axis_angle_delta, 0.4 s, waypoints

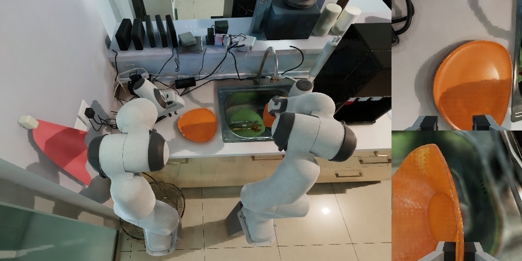R 492 -516 123, 18 -19 -97, -33 -94 12, 5. L 522 143 146, 0 -43 -90, 3 -90 43, 28. Camera -143 48 1095, 50 -2 -87, -9 -100 -2

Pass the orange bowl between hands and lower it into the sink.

right position: 1.4 -3.8 -9.1; rotation: -0.95 -0.22 -0.20 19.3; gripper: 0.0
left position: 0.5 0.3 -4.1; rotation: 0.92 -0.35 -0.16 1.9; gripper: 2.8
